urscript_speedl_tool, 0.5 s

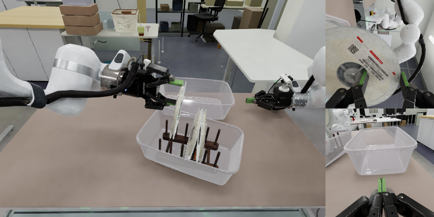R 409 477 673, -98 14 11, 11 0 99, 0. L 52 283 429, 97 6 -24, 7 -100 1, 62. Camera 544, 1 62 78, 100 -2 0

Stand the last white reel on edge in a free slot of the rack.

speedl(in_tool([0.000, 0.000, 0.000, 0.00, 0.00, 0.00]), a=5) # right
rq_move(254) # right
speedl(in_tool([0.004, 0.000, 0.015, -0.09, -0.03, 0.03]), a=5) # left
rq_move(189) # left
